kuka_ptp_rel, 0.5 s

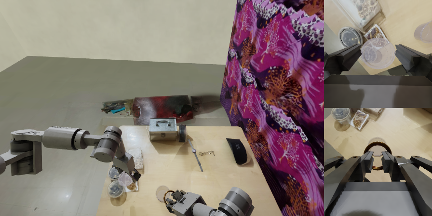R joints 91 -102 -118 -104 -7 72 5, 334 -44 103, 41 35 -84, 65 -76 0, 19. L joints 38 78 -14 -96 -53 89 -66, 430 168 115, 0 0 -100, -48 -88 0, 73. Torso joints 45. Base. Camera 104 -1 887, 73 0 -68, 0 -100 0

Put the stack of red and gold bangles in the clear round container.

R: PTP_REL {A1 9.97, A2 -0.13, A3 -1.93, A4 8.89, A5 3.16, A6 -0.38, A7 5.17}
R: GRIP(32.9)
L: GRIP(69.8)
